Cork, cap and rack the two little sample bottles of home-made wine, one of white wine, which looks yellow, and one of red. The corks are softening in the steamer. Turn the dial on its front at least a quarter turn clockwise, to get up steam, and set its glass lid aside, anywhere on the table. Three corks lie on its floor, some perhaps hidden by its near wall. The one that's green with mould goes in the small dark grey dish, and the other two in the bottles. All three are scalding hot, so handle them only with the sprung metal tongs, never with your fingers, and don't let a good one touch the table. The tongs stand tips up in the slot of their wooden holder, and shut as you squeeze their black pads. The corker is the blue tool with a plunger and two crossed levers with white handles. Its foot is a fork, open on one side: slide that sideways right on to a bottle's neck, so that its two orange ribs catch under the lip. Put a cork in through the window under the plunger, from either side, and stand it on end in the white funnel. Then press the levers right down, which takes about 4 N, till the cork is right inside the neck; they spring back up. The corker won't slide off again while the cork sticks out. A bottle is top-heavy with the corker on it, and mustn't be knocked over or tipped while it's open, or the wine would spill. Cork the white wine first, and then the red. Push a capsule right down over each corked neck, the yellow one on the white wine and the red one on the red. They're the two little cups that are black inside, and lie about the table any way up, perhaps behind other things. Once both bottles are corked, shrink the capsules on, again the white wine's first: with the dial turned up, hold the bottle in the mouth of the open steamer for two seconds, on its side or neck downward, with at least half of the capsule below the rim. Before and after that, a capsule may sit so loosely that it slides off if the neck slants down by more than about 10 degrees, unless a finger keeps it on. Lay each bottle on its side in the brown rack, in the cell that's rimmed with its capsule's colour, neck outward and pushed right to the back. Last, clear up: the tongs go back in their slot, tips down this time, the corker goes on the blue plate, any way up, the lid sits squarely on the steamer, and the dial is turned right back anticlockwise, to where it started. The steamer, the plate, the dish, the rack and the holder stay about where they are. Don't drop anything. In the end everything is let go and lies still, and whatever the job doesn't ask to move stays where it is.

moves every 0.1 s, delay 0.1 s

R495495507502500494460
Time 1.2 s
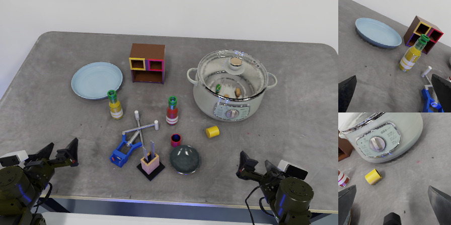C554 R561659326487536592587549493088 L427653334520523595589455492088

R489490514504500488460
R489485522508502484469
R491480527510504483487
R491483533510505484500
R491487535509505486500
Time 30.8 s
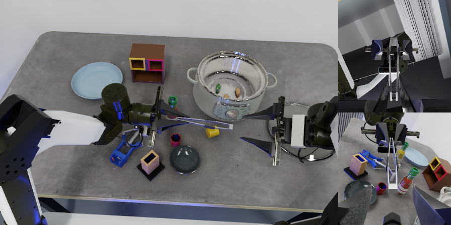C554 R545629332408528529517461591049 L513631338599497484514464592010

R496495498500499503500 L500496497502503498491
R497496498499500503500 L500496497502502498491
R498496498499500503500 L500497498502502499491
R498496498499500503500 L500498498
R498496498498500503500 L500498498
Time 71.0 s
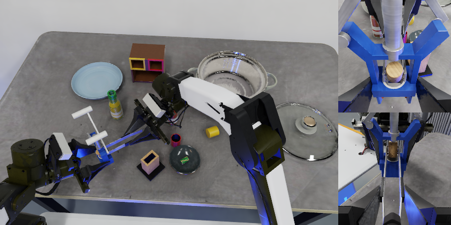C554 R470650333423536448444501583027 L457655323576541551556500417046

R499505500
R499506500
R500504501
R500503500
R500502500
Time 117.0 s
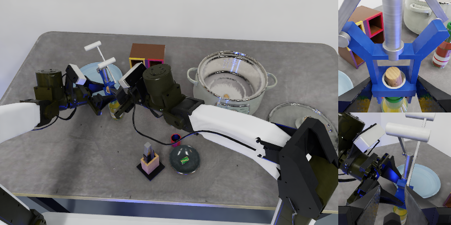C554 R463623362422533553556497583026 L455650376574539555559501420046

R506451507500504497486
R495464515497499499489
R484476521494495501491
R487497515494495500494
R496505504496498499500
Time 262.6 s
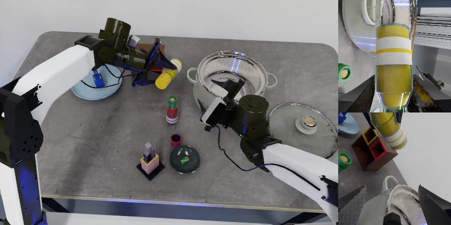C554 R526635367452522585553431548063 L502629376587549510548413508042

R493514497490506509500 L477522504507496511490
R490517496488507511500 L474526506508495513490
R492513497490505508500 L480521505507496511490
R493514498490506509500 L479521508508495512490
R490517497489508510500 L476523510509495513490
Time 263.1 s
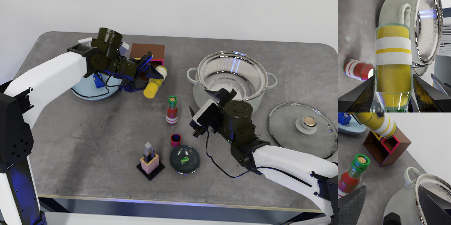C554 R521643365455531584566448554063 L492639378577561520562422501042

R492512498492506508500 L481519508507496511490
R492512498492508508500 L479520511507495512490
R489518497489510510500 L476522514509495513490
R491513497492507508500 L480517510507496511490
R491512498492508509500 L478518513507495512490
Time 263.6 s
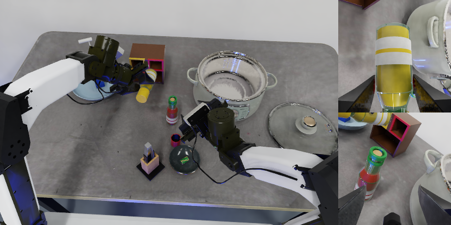C554 R516653363460539583578467553063 L483649383564570532574433496042

R488515498491510510500 L476520516508495514490
R490511499493508508500 L481517512506495511490
R492510500494509508500 L481517514505495511490
R490511499494510508500 L482516515505496510490
R490513498494509507500 L482516515505496510490
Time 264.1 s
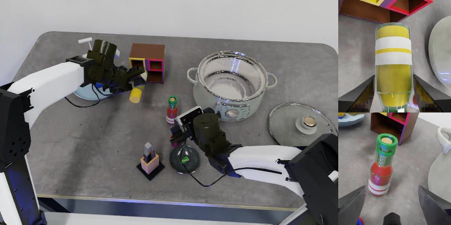C554 R512661362466546582588484545063 L476656389552574542584446493042

R495506500497506505500 L486511510503496508490
R496505501498506504500 L492507508502497505490
R494505501498506504500 L494505508501498503490
R494505500498505504500 L495503509501498503490
R495503501499505504500 L495501509501498503490
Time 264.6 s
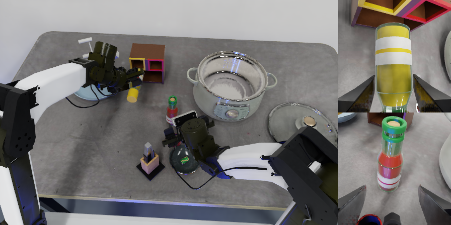C554 R509666360470550582593494537063 L473659393546576546587451493042

R496503501499505503500 L495502507501498503490
R496502501500504503500 L495503506500498503490
R496502501500504503500 L495503506500498503490
R496501501500504503500 L494503506500498503490
R497498502500502502500 L494503503500498502490
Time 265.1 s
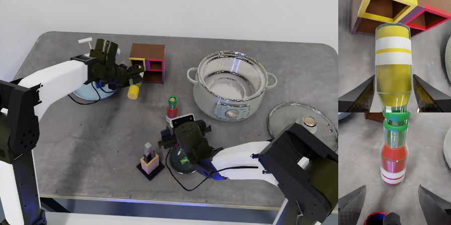C554 R507670360473551582595500531063 L473659396545576547588452493042

R499497503 L495503502
R500497502 L496503501
R500497502 L496502501
R500497502 L496502501
R499497502 L496502501
R499497502 L497502500
L498502500
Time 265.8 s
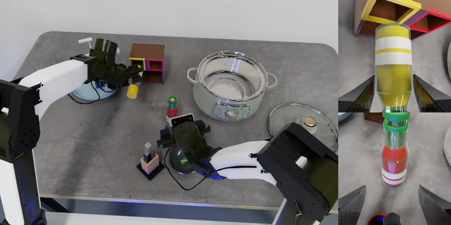C554 R506669360474551582595501530063 L472659397544576548588454494042

L499502500
hold
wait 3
L500501502
L500501505
L500500506
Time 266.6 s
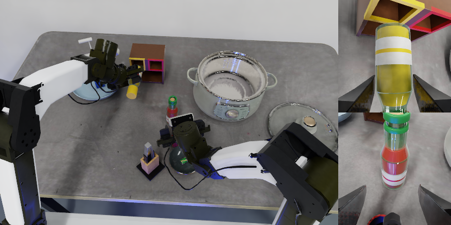C554 R506669360474551582595501530063 L471661397543577547589454494042

L500497508
L500497509
L500498507501500500490
L500498503
L501497502
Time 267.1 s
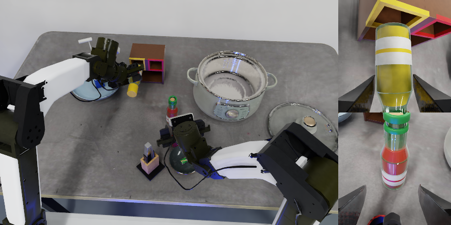C554 R506669360474551582595501530063 L471661400542577548589454495042

L501496502
L501496502
L500497501
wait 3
L500498502
L500497504502500500490
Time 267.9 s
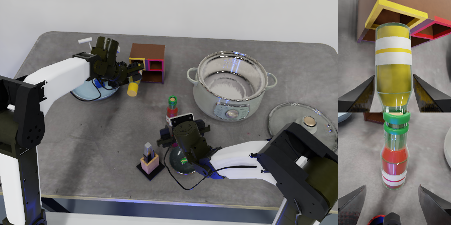C554 R506669360474551582595501530063 L471661401543577548589454494042

L500499503
hold
L500501502
L500501504
L500502505
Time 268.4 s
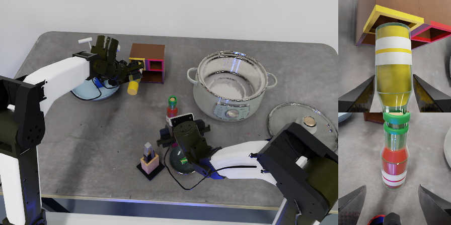C554 R506669360474551582595501530063 L472660402543576549589454493042

L499501505
L499501503
hold
hold
hold
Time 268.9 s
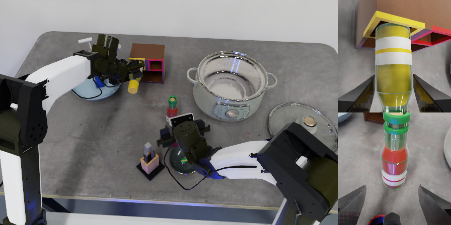C554 R506669360474551582595501530063 L472660403543576549589454494042

L500500506
L500501511
L499501514
L499500513
L500500507
L501501506
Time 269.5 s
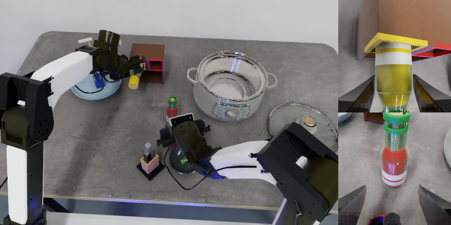C554 R506669360474551582595501530063 L471660409542576550589455494042

L502500507
L501501508
L501501504
L501501503498501499490
L501500505
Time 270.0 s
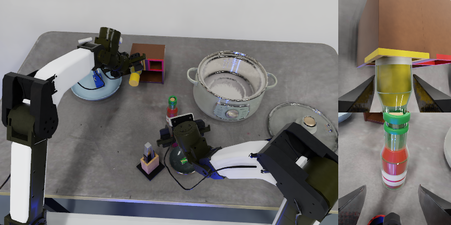C554 R506669360474551582595501530063 L472660412542576550589455494042

L501501506
L501501505
L501501502
hold
L501501499
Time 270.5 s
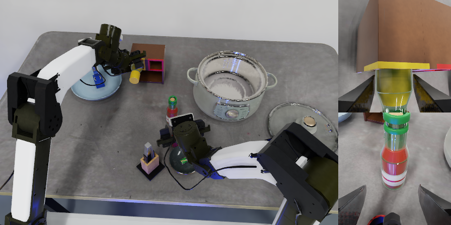C554 R506669360474551582595501530063 L472660415542576549589455494042

L501501499
hold
hold
hold
hold
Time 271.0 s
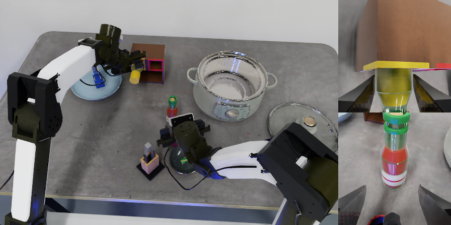C554 R506669360474551582595501530063 L472660414543576549589454494042

L500501500500500500514
L500501500500500500514
L500501500500500500512
L499502498
L499503498
L499503499
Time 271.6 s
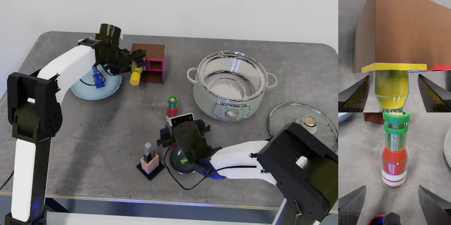C554 R506669360474551582595501530063 L472659415544575549588453493055

L499502499
L499502499
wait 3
L494489494
L487477489
L487477478500500500460
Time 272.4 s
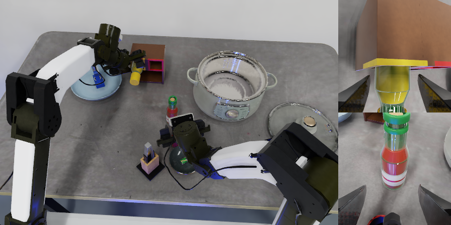C554 R506669360474551582595501530063 L470656413543576548589454494055

L490486470500500500460
L497497466500500500460
L501500467501500500479
L503502470
L504505474
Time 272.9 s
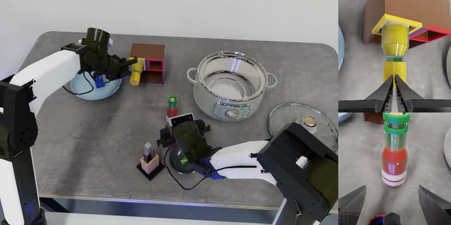C554 R506669360474551582595501530063 L467654398543577548589454494000

L507511484
L509514493
L508512504
L505507512
L502503515
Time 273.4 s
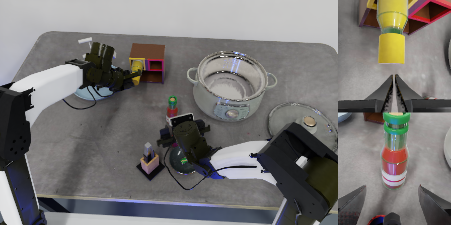C554 R506669360474551582595501530063 L470659392543577548589454494000

L501498516
L500497516
L499498516
L498498517
L498498514
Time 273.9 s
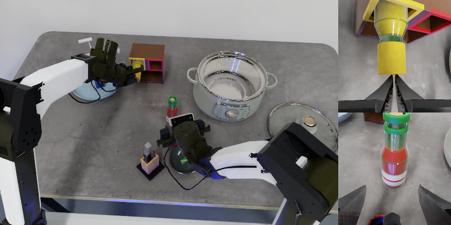C554 R506669360474551582595501530063 L472660398543577548588454494000

L498499511
L498499507
L499498508
L499498509
L499498511
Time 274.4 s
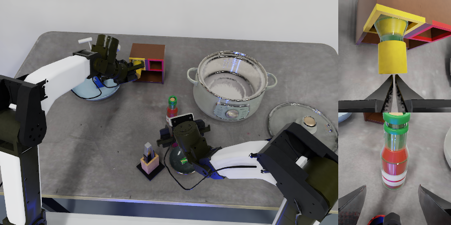C554 R506669360474551582595501530063 L472660402543577548589454494000

L498499509
L499499506
L499499504
L499499503
L499499503
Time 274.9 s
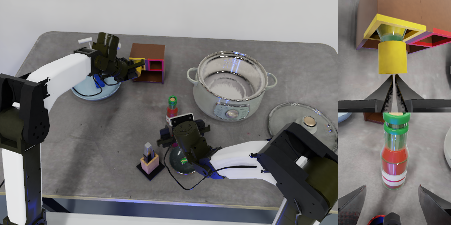C554 R506669360474551582595501530063 L472660404543577548589454494000

L499499503
L499499503
L499499503
L499498503
L499498503
L499499502
L499499501
L499499501
L500499501
L500499501
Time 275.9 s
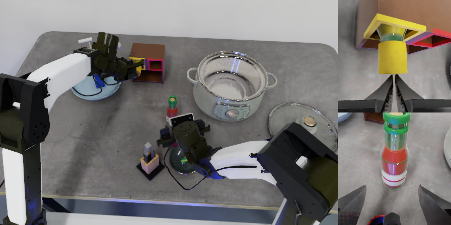C554 R506669360474551582595501530063 L471660404543576548589454494000

hold
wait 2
R498505509
R495510517501501500500
R496508513
R495507511
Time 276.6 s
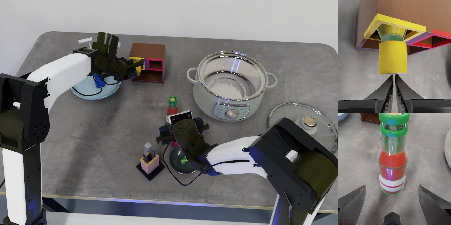C554 R506672364475550583596500529063 L471660405543576549589454494000

R495506513
R496508512
R496507510
R495507508
R496506507
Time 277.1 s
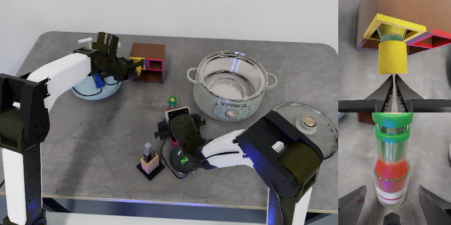C554 R504674370475550583596500528063 L471660405543576549589454494000

R497505504
R498505504
R497506505
R497506506
R497504504
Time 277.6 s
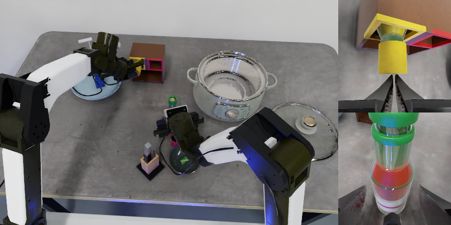C554 R504675373475550583596500528063 L471660405543576549589454494000

R498503501
R499502500
R499503499500499500460
R499503499500499500460
R500503499500499500460
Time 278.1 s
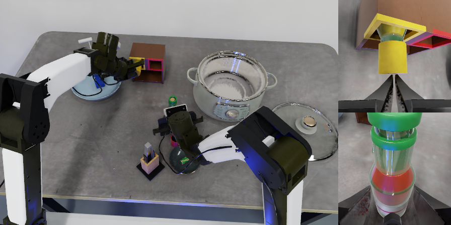C554 R503675374475549583596501529046 L471660405543576549589454494000

R500503499500499500460
R500503499500499500460
R501503499499500499460
R501503499
R501503499
